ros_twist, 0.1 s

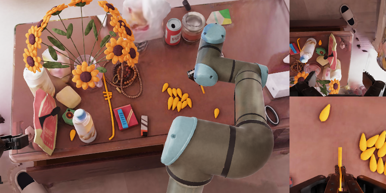R 666 -344 56, 0 0 -100, -9 100 0, 5. L 371 289 420, 49 1 -87, 3 100 2, 88. Camera -2 -27 1297, 45 -6 -89, -14 -99 0

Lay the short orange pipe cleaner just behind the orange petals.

right_twist: {linear: {x: 0.266, y: 0.326, z: -0.031}, angular: {x: 0.00, y: -0.01, z: 0.64}}
right_gripper: {position: 0.000}
left_twist: {linear: {x: 0.000, y: 0.000, z: 0.000}, angular: {x: 0.00, y: 0.00, z: 0.00}}
left_gripper: {position: 0.088}
